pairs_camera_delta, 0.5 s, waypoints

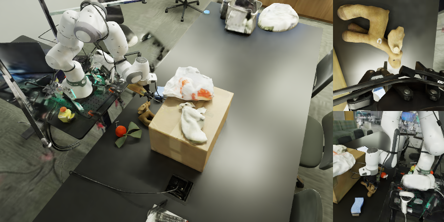R -154 -90 1652, -2 63 78, -83 -44 34, 68. Camera 1341, 0 -62 -79

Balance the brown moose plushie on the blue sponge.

position x=+10 y=+29 z=+45 rotation rx=+1.0 ry=+1.5 rz=+0.3 grip=-1
